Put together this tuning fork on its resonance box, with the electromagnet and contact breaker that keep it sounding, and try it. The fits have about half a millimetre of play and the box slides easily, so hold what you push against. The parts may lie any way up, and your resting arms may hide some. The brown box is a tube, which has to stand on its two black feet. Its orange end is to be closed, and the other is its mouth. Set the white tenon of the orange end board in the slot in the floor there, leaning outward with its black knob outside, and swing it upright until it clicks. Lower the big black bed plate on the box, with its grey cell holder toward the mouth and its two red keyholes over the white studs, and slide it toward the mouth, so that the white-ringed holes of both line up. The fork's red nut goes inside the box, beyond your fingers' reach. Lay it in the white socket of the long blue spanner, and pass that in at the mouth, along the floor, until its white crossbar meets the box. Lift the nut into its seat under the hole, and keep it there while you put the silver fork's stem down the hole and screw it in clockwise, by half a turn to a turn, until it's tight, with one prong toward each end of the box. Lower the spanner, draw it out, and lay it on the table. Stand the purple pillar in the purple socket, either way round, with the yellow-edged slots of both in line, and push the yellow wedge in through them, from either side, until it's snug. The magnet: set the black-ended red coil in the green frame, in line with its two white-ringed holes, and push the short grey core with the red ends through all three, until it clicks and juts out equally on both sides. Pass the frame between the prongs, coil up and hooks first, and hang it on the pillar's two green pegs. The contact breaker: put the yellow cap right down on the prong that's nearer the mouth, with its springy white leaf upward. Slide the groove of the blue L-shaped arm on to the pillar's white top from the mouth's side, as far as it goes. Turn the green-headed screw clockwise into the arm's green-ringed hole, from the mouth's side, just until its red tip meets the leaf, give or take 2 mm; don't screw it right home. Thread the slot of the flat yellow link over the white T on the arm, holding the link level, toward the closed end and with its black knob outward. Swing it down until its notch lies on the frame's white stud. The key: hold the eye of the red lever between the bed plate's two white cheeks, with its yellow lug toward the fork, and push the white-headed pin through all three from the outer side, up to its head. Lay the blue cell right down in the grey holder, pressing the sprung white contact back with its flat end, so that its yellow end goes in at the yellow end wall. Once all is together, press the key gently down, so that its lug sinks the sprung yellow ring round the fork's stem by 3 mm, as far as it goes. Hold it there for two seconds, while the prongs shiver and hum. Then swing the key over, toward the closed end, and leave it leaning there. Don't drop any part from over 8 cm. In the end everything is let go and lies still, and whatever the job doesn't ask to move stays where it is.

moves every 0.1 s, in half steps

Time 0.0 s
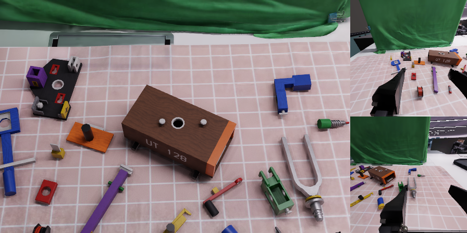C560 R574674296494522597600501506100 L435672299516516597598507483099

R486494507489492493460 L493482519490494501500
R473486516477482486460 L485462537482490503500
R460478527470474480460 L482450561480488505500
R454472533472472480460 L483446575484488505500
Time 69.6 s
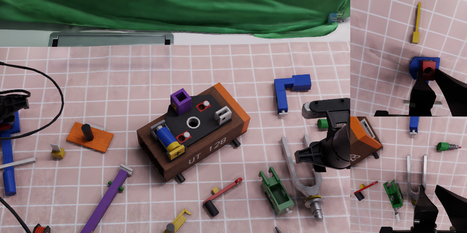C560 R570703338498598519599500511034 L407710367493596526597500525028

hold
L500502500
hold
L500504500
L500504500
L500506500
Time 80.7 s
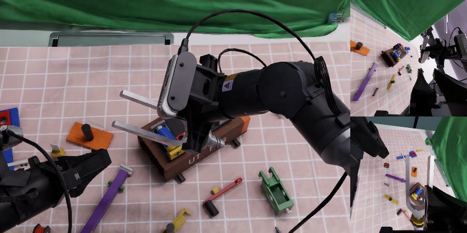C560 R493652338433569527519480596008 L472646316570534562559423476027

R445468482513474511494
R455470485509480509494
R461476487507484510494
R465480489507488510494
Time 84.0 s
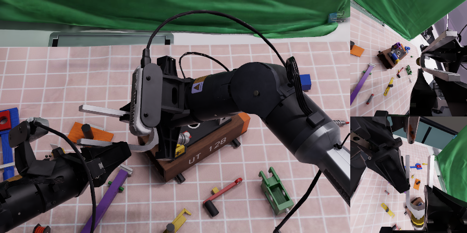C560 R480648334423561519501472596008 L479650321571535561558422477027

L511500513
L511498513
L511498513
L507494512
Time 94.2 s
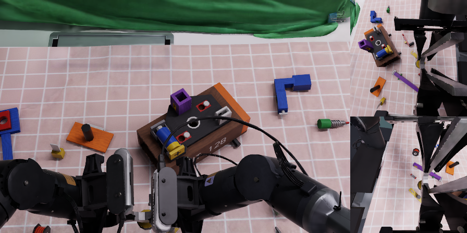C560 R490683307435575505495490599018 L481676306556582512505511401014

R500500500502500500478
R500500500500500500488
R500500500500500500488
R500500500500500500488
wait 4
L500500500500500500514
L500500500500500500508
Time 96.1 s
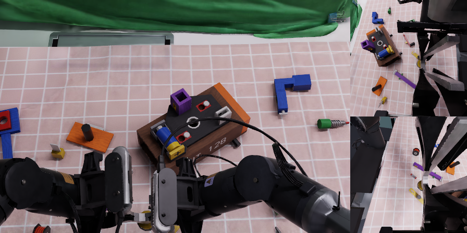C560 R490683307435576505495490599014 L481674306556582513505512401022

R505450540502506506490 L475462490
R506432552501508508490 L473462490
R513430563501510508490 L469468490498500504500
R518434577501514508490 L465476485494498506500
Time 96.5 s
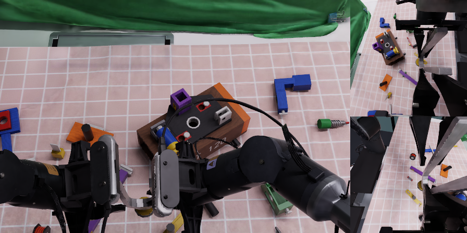C560 R490675311432573503494490599014 L478666309558580518508516402022

R525436592503518510490 L460484479488498507500
R534444608503524510490 L458500479485492509500
R538452610503524510490 L459510487483486509500
R532466586498514506490 L463506509489478509500
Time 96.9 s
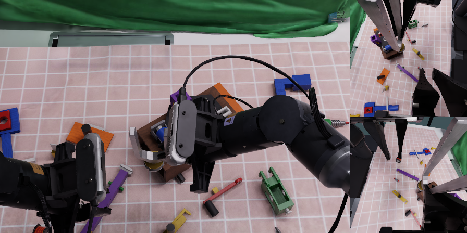C560 R495666329429569514506486599014 L472666307554583515512509401022

R532482576494508504490 L463508519491472509500
R536490576492508505490 L463512521490470507500
R538496575490508505490 L463516521490468507500
R539508573490508503490 L462520523490468507500
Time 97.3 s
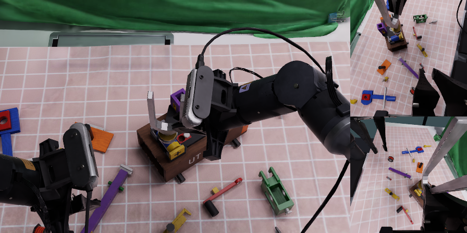C560 R501666341429569515511490599014 L468666310549585519527506404022

R541518569488508501490 L462524525490466507500
R543524565488506499490 L462528525491466509500
R547532561488506499490 L458532525489464509500
R548538555488506499490 L454534527488462507500
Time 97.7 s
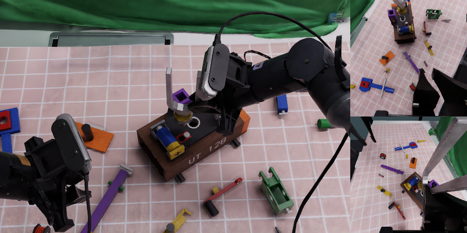C560 R508671353430570515516495599014 L462669314542587524544503410022

R541534543490504499490 L460530523490466507500
R526518524492502499490 L458532523490464507500
R511504507 L452536526488458507500
R502494500 L444540528488452507500
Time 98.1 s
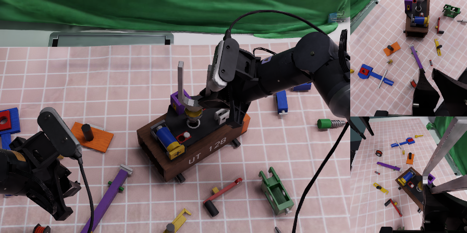C560 R512675357431571514518498598014 L456673318535590528562500421022

R502494500 L442542528488450507500
R502494500 L440542528490450507500
R502496500 L440542526490450507500
R504498500 L438542525490450505500
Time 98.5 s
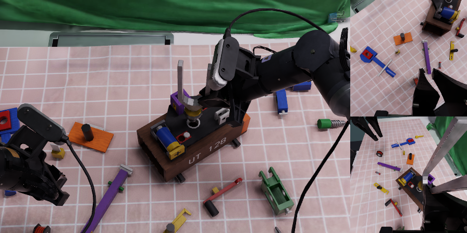C560 R511674357431571513517498599014 L448679323524592531581499441022

L437542523490450505500
L437544519490450505500
L437544519490450505500
L435544515490450505500
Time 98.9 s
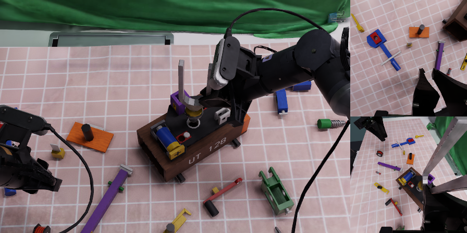C560 R512674357431571513517499599014 L439685326514594532594498465022

L435544515492450505500
L433546511492450505500
L432546509492450505500
L436546507492454503500
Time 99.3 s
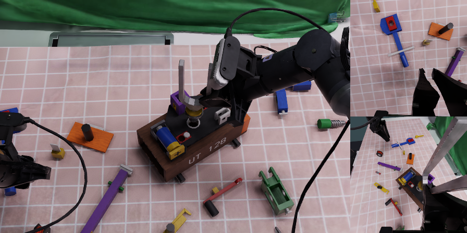C560 R512674357431571513517499599014 L430692329504595531600498493022

L442542504494458502500
L452534502494466502500
L460530499496474504500
L466528496496480504500
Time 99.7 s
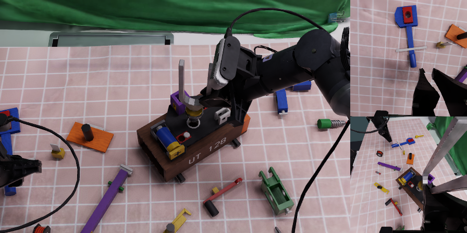C560 R512674357431571513517499599014 L423697330498596529599498511022

L470524496498482502500
L474522496496486502500
L476520496496486502500
L478520496496488502500
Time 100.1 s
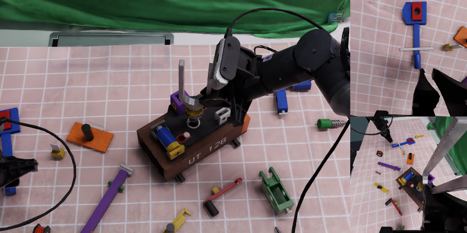C560 R512674357431571513517499599014 L420699330496596528598499519022

L478518496498488502500
L480518495498490502500
L483514493498494504500
L487510493
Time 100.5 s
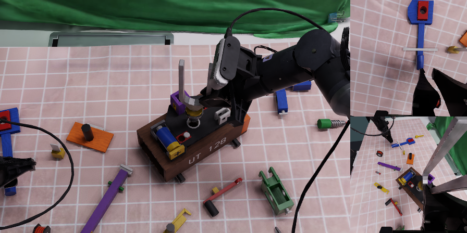C560 R512674357431571513517499599014 L419701330495596528597499524022

L489508493
L492506495
L494506494
L494506494
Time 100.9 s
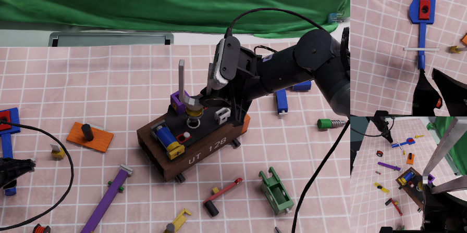C560 R512674357431571513517499599014 L418701329493596527597500524022

L496504496
L496502498
hold
hold
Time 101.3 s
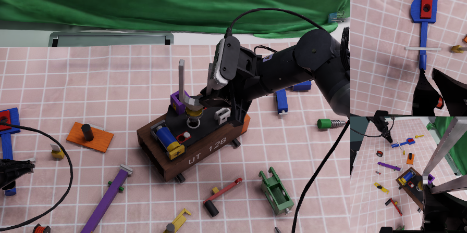C560 R512674357431571513517499599014 L418702329493596527597500524022

hold
hold
L498518506500498498525
L499532510500498498525
L499540512500498498514
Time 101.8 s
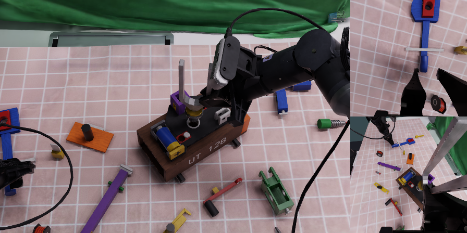C560 R512674357431571513517499599014 L417705330493596526597500524046

L499526508
L498518506
L500516506
L500514504
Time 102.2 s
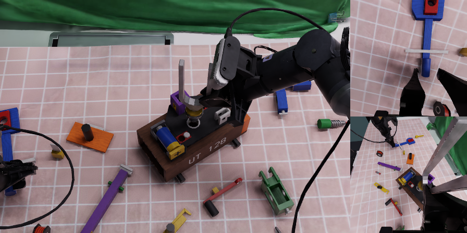C560 R512674357431571513517499599014 L417709331493596526597500524047

L500514504
L500514504
L500514504
L500514504
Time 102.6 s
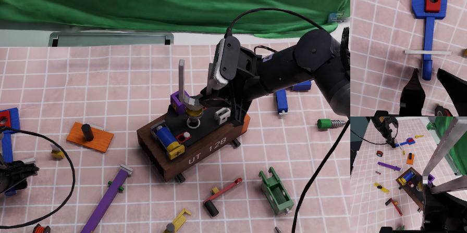C560 R512674357431571513517499599014 L417711332493596526597500524047

L500514504
L500514504
L500508504
L500504502
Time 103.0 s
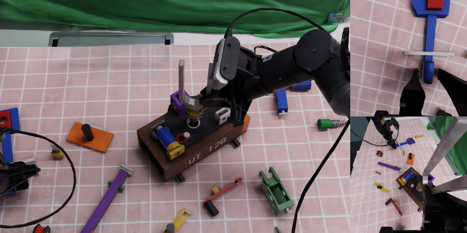C560 R512674357431571513517499599014 L417713332493596526597500524047

hold
hold
hold
L502500500500500500460
L500500500500500500460
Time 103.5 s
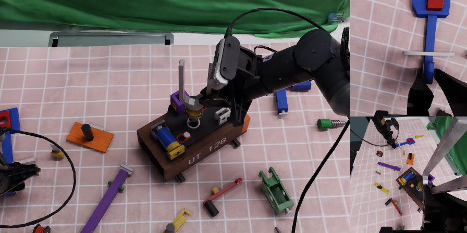C560 R512674357431571513517499599014 L416713332493596526597500525027

L500500500500500500469
L502500500500500500481
L502500500500500500481
L500500500500500500481
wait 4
R515492489498510496490 L502486500
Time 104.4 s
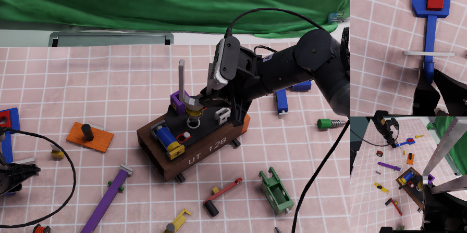C560 R512674357431572513517499598014 L416713332493596526597500525021

R530482478493518492490 L502472500
R548472464489530489490 L508444497500506500490
R557464460489536487490 L512416499502512502490
R542472475495528490490 L510430505504512502490
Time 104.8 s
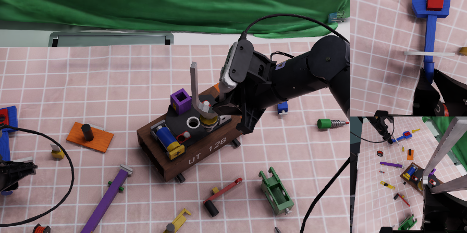C560 R519670351438577516530504595014 L417707331493597525597501523021

R544478473495528490490 L522430502506524504490
R550482466495532488490 L534426496506534506490
R542486473495526492490 L528438496506530506490
R546484471497530492490 L530442496506532506490
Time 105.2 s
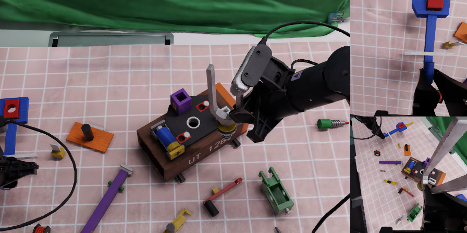C560 R525667345445581521544506590014 L421698330495596528600503508021

R554486466497534490490 L533444492506538506490
R542490473497528492490 L539444487507546508490
R525492490502518496490 L541448485509550509490
R512496501504508498490 L541458485509550507490
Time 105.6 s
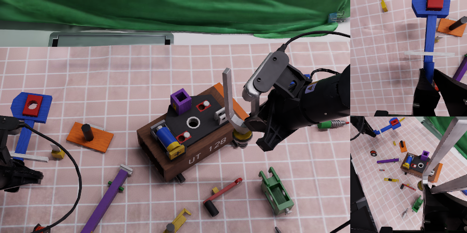C560 R531666341451583525554507584014 L426691327498595531599507485021

R506498504504504500490 L541468481507548508490
R504498504 L540482475503548508490
R504498504 L538490473501550508490
R502498502 L536502473498550506490
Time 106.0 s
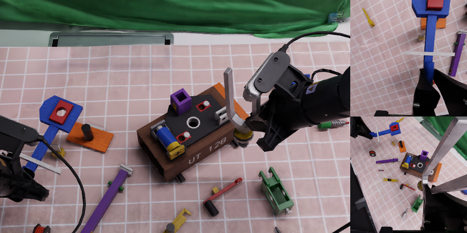C560 R531666341451583527555506583014 L432690324502595532590512459021

L538510475496550504490
L538524475494548502490
L540532477492548501490
L541542483488544499490
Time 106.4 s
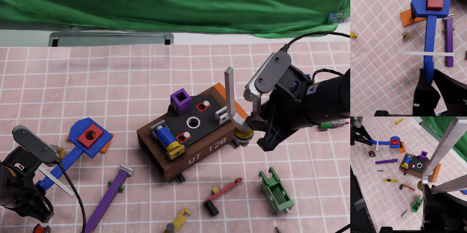C560 R531666341451583528556505583014 L437694319509596525576510436021

L539546489488538497490
L536542493490532495490
L526524498494520496490
L526516502498516496490
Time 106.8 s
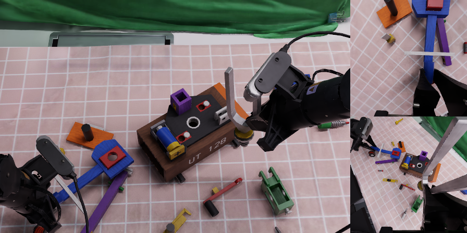C560 R531666341451583528556505583014 L442701318513598516565504424021

L526512504500514496490
L529510506500514496490
L526508504500514498490
L524506504500512498490
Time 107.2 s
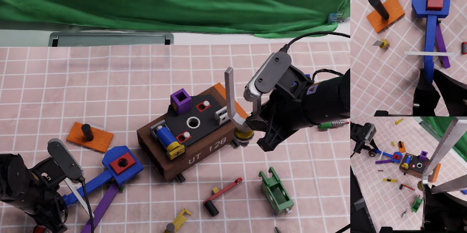C560 R531666341451583528556505583014 L445704317515598513560502420021

L523504506500510498490
L521504507500510496490
L521502509500510496490
L519496511502508496490
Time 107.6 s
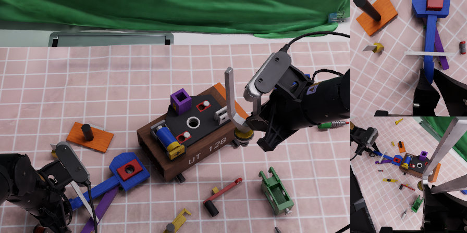C560 R531666341451583528556505583014 L447706317516598510556499417021

L515494511504504498490
L511492511
L509492511
L507492510
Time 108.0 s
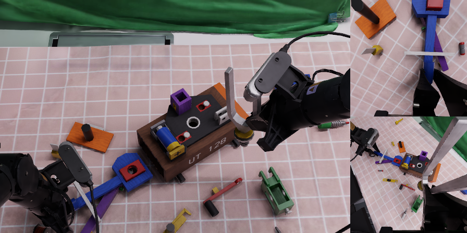C560 R531666341451583528556505583014 L448706317516598510555500417021

L507492510
L505492510
L504494506
L502496504
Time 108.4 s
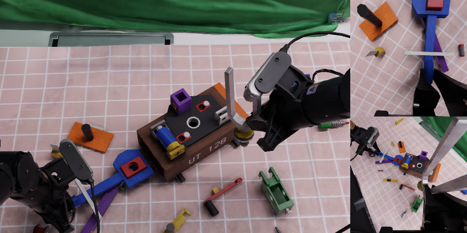C560 R531666341451583528556505583014 L449705318517598512555500417021

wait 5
L500500498
L500500498500502498490
L504500502
L508500503
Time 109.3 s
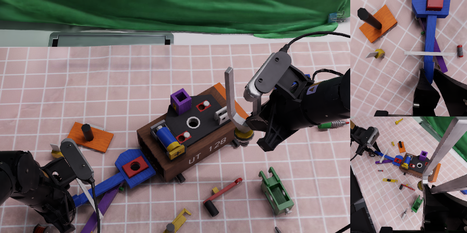C560 R531666341451583528556505583014 L449705318518598512554500416021

L510502505
L508502503
L504504502
hold
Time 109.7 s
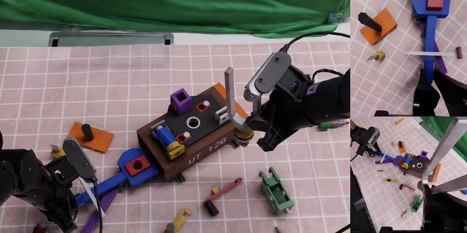C560 R531666341451583528556505583014 L450705319518598512554500416021

hold
hold
hold
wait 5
L515500509
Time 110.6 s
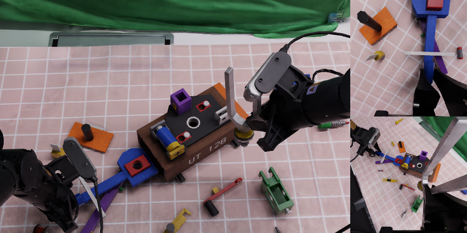C560 R531666341451583528556505583014 L451705319518598512554500416021

L527500518
L536502523
L536502525
L536502523
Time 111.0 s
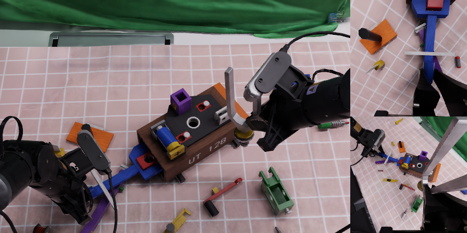C560 R531666341451583528556505583014 L457706323519598511554500416021

L536502525
L536502523
L536502523
L538502525502500500490
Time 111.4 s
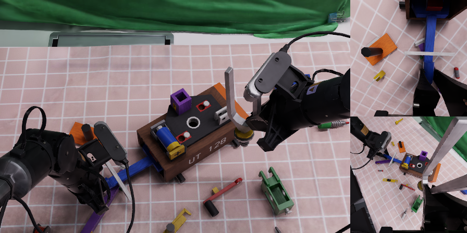C560 R531666341451583528556505583014 L463706328519598512555500416021

L540504525
L540504525502502498490
L540504527
L528502520
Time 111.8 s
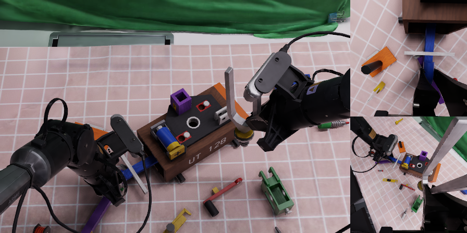C560 R531666341451583528556505583014 L470707332519597513554500416021

L525500518
L521500516
L519500515502500500490
L515500511
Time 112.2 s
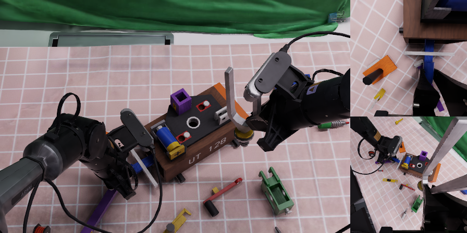C560 R531666341451583528556505583014 L474708335520597514554500416021

L513500509
L513498509
L508498505
L506498504
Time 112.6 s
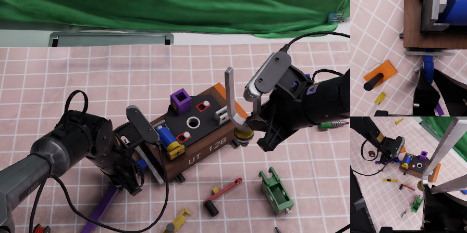C560 R531666341451583528556505583014 L477708337521597514555501416021

L508500503
L504500502
L500498500
L498498496
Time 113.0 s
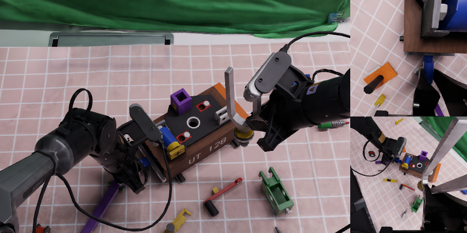C560 R531666341451583528556505583014 L478708338520597514555501416021

L498498496
L498498496
L498498496
L498498498
hold
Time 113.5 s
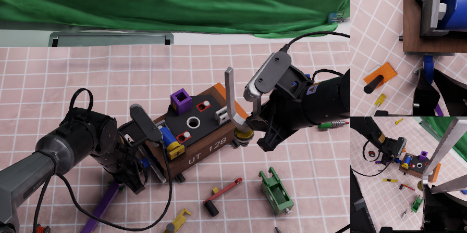C560 R531666341451583528556505583014 L478708337520597514554501416021

hold
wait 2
L498494500500500498490
L498490500502500496490
L498484500
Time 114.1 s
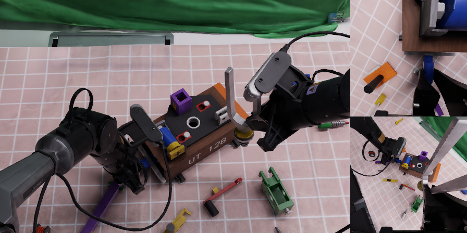C560 R531666341451583528556505583014 L478707337520597514554501416021

L500480500502498494490
L498482500502498494490
L498484500
L498486500
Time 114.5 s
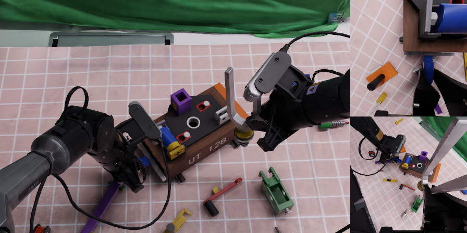C560 R531666341451583528556505583014 L478705337522597514554500416021

L498488500
L498488500
L498486502
L500484502
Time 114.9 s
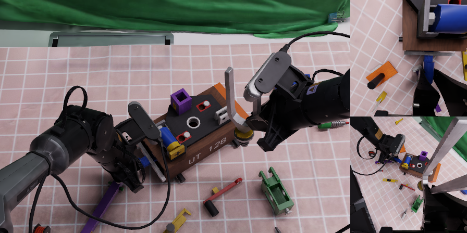C560 R531666341451583528556505583014 L478704337522597514554500416021

L500484504
L500484504
L498484504
L498486502
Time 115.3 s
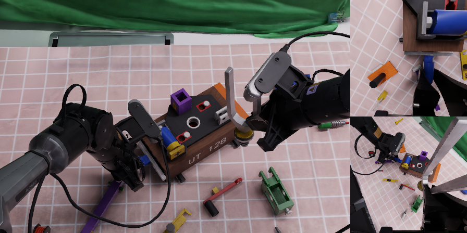C560 R531666341451583528556505583014 L478703337522597514553500416021

L498488502
L498490502
L498492504
L498492504
L498492504
L500494504
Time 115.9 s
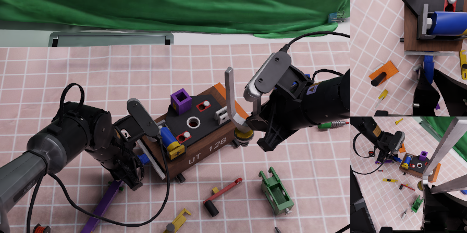C560 R531666341451583528556505583014 L478702337522596514554500416021

L500496502
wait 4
R479504518502486504490
R456508535507474508490
R439514549509464511490
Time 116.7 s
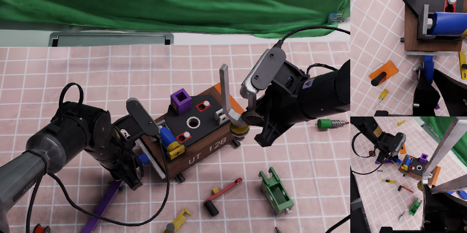C560 R529666345448581527550503587014 L478702337522596514554500416021

R435520549507460514490
R450514530505470510490
R456514523505472510490
R457514521505474510490
